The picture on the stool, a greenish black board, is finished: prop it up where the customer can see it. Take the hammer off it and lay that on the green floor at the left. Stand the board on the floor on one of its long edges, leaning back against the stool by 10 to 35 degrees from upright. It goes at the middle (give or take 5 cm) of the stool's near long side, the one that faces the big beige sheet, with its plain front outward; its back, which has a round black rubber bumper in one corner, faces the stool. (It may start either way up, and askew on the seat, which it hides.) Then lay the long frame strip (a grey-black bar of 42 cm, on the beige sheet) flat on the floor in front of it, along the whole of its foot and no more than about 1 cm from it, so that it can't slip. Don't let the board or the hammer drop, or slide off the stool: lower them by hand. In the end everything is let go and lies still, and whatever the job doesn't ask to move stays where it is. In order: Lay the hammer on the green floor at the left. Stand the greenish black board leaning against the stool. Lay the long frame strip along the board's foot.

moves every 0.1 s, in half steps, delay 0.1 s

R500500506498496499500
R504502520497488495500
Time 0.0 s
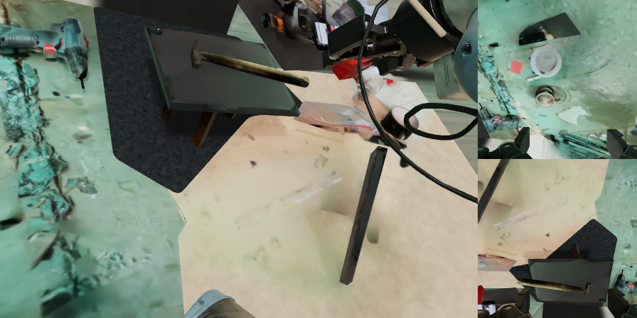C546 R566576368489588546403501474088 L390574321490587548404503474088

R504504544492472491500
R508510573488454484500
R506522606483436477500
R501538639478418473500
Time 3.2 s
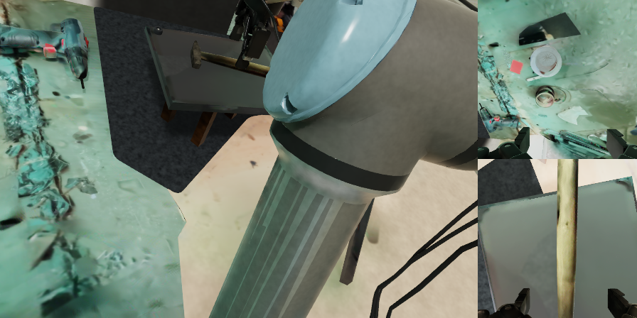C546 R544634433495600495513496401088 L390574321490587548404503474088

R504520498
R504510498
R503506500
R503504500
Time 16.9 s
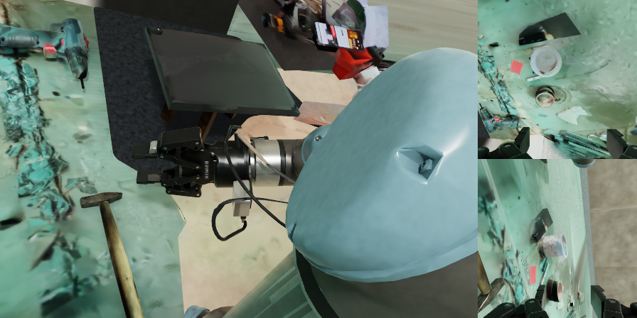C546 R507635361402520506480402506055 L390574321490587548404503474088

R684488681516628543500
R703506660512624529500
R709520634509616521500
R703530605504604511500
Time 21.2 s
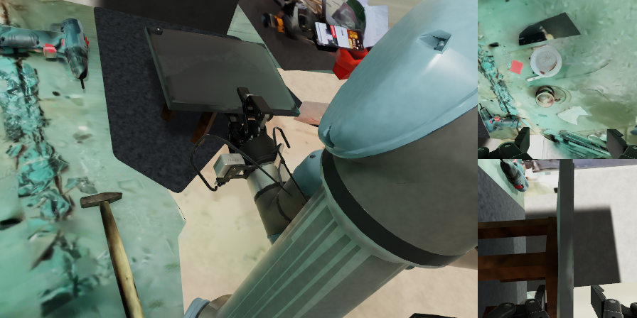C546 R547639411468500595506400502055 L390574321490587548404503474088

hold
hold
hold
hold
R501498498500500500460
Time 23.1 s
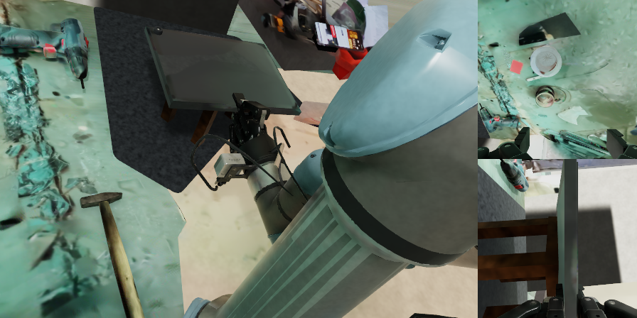C546 R547638411467500595506400502016 L390574321490587548404503474088

R536402452501468498490
R551386435503456497490
R558384421502448494490
R563386412502442494490
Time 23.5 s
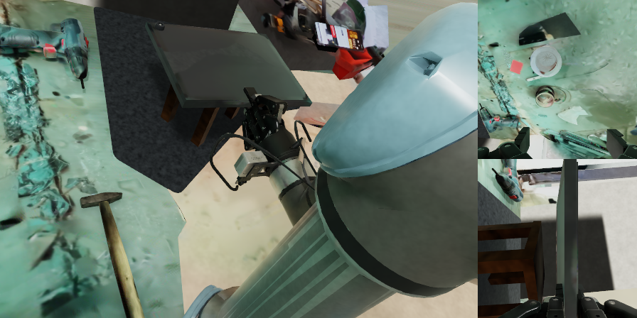C546 R551629406457500590506400503016 L390574321490587548404503474088

R569386406504440495490
R570384404504438495490
R571384403505438497490
R572386401504438495490
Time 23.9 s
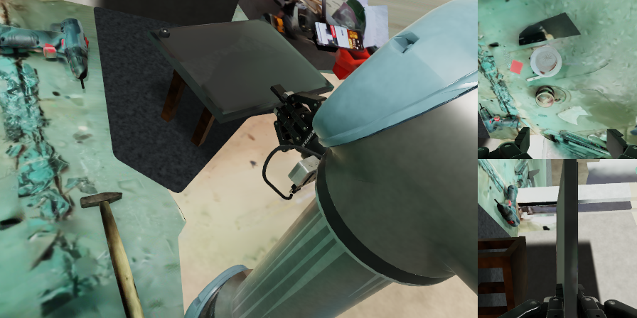C546 R558615396436500577503400502015 L390574321490587548404503474088

R572388401504438495490
R572390401504438495490
R556416424503452497490
R539442446501468498490
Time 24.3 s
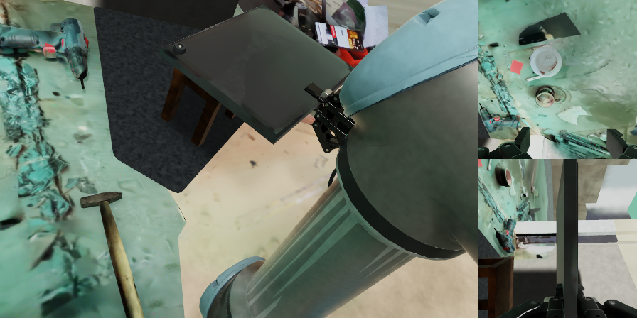C546 R568600384417500556500400501015 L390574321490587548404503474088

R523466470501482498490
R513484485500490500490
R507492492
R503496497
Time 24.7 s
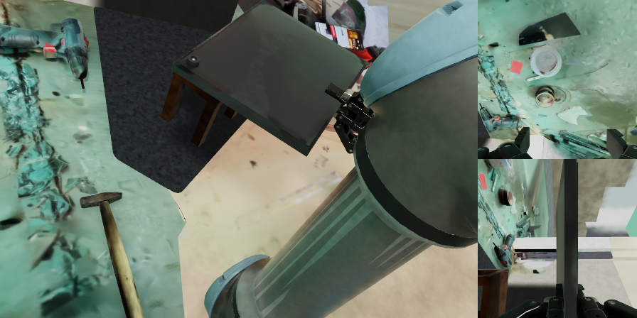C546 R570596380413500549500400500015 L390574321490587548404503474088

hold
hold
hold
hold
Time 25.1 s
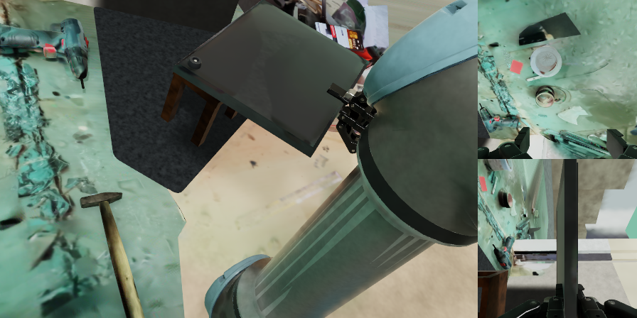C546 R571596380413500548500400500015 L390574321490587548404503474088

hold
R499502502494502489490
R500504500487502478490
R500504500480502465490
R500504500476502458490
R500504500473502452490
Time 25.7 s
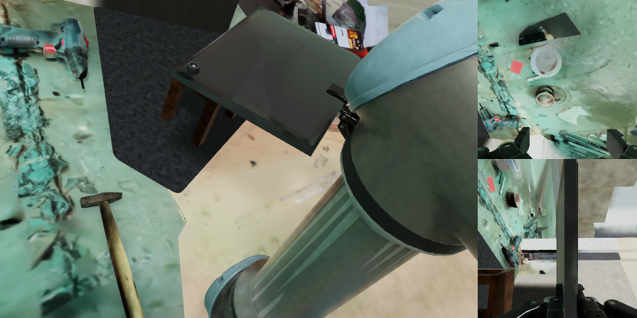C546 R571596380413509549493400505015 L390574321490587548404503474088

R500504500470502450490
R501504498469502447490
R501504498468502446490
R503504500466502444490
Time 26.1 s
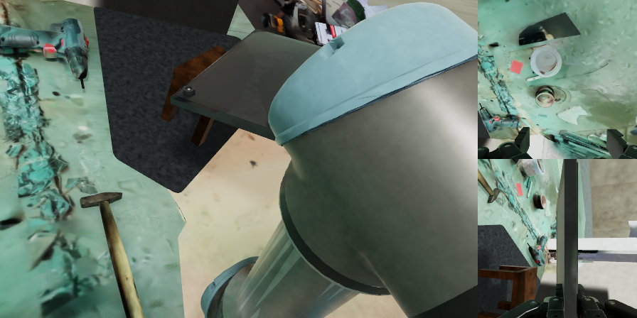C546 R570597379418535546470406518015 L390574321490587548404503474088

R506502500468502443490
R504502501468502443490
R505504504468504443490
R499508513468504443490
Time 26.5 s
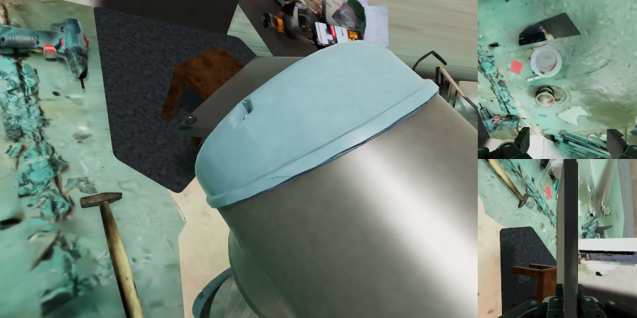C546 R571598379427556540452417529015 L390574321490587548404503474088

R496510520469504441490
R491514529471502445490
R487516534472502449490
R485516535476502455490
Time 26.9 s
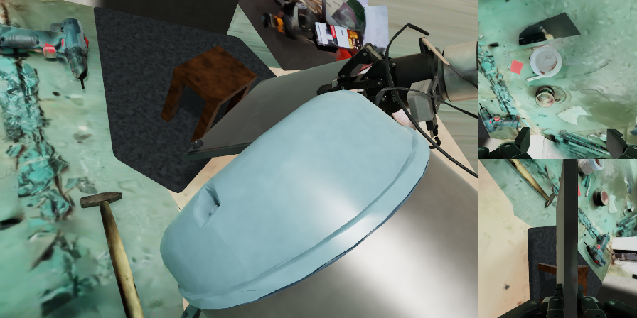C546 R570600381445578530433438541015 L390574321490587548404503474088

R486518538479502460490
R484518539482502463490
R484520539482502466490
R484518537484502470490
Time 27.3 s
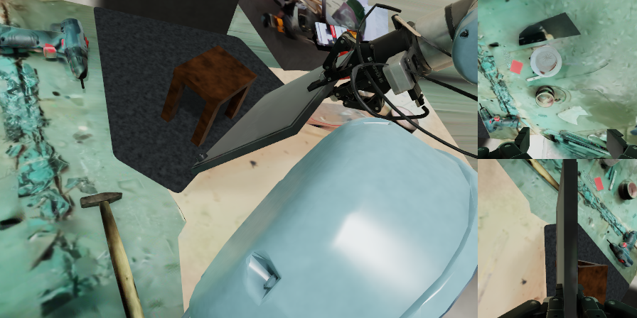C546 R568602385457588523426452546015 L390574321490587548404503474088

R484518537485502471490
R484518537485502471490
R483520538485502471490
R482520540485500471490
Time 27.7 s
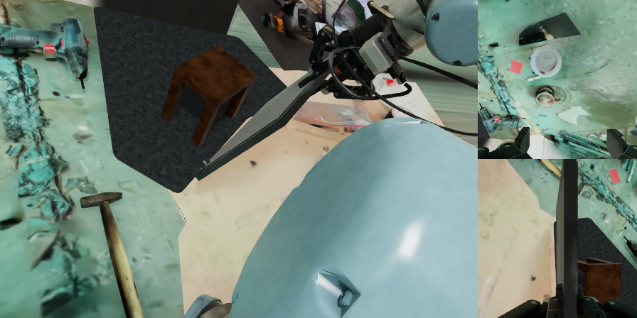C546 R566605390470594516420466550015 L390574321490587548404503474088

R485516532488500477490
R485516532489500480490
R485516532489500480490
R483516535488500477490
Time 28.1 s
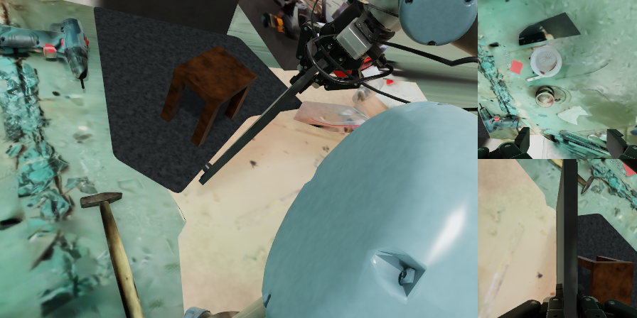C546 R564607393478597511418476551015 L390574321490587548404503474088

R483518538487502475490
R484516534488502477490
R483516535488502477490
R483516535488500477490
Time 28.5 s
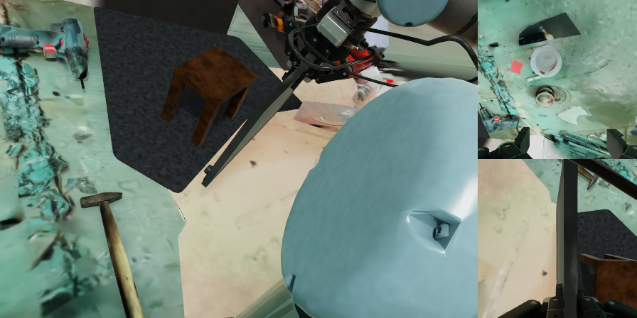C546 R562610397487599506416486553015 L390574321490587548404503474088

R481518537487500475490
R481520537487500475490
R484518534487500478490
R485516532489500480490
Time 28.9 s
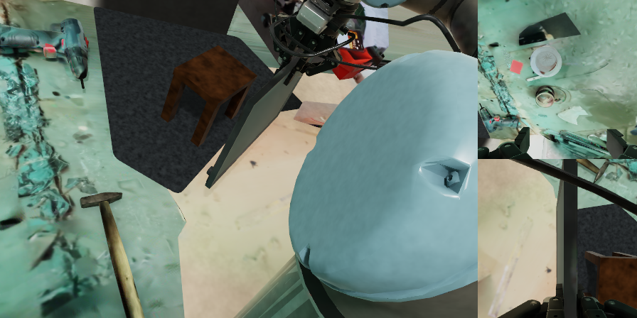C546 R560612401497600500415497553015 L390574321490587548404503474088

R487514531489500480490
R486514528490502481490
R488512526490502481490
R489512525492502482490
